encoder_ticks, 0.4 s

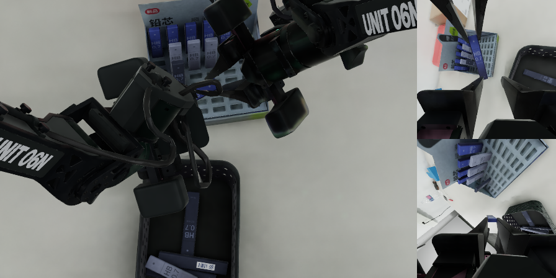R joints 21 125 67 -7 -36 75, 360 -37 168, 7 67 -74, -68 -51 -52, 17. L joints -48 118 44 18 -13 36, 303 35 150, 54 -26 -80, -83 -26 -48, 32. Camera -13 -13 838, 40 -2 -92, -2 -100 1
2284,3473,2808,1967,1642,2906,17,1504,3389,2545,2248,1900,2458,32

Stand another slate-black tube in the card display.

2255,3473,2907,1869,1732,2704,0,1476,3396,2589,2140,1908,2616,33
